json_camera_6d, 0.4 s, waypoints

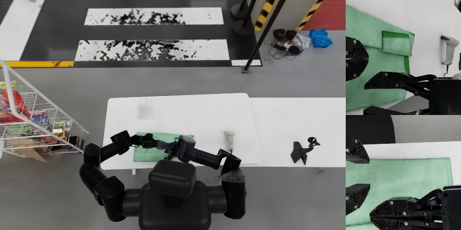R -46 289 1338, -38 42 83, 8 -88 47, 35. L -73 222 1371, 79 25 55, 0 91 -41, 0. Camera 1405, -1 -41 -91
{"right": {"position": [-0.046, 0.289, 1.338], "rotation": [-0.923, -0.241, -0.299, 0.075, -0.877, 0.474], "gripper": 0.035}, "left": {"position": [-0.073, 0.222, 1.371], "rotation": [0.607, -0.329, -0.724, 0.001, 0.911, -0.413], "gripper": 0.000}}

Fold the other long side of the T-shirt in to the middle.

{"right": {"position": [-0.048, 0.324, 1.343], "rotation": [-0.921, -0.291, -0.258, 0.094, -0.810, 0.579], "gripper": 0.036}, "left": {"position": [-0.060, 0.218, 1.391], "rotation": [0.626, -0.264, -0.734, -0.094, 0.909, -0.407], "gripper": 0.000}}
